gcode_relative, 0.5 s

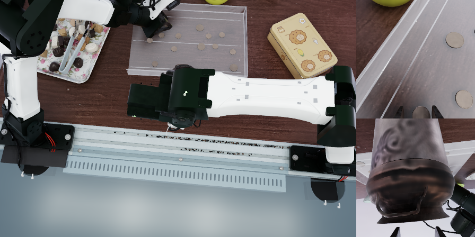R 136 11 175, 71 3 -70, 3 100 7, 34. L 394 79 17, 35 -61 -71, -86 -51 0, 29. Camera -166 5 817, 30 1 -95, 9 -100 2

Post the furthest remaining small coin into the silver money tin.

T1 G91 G1 X0.0 Y-0.1 Z0.9 A0.5 B0.0 C0.0 S34.6
T2 G91 G1 X2.8 Y2.0 Z1.9 A-0.4 B-0.5 C-0.1 S12.5
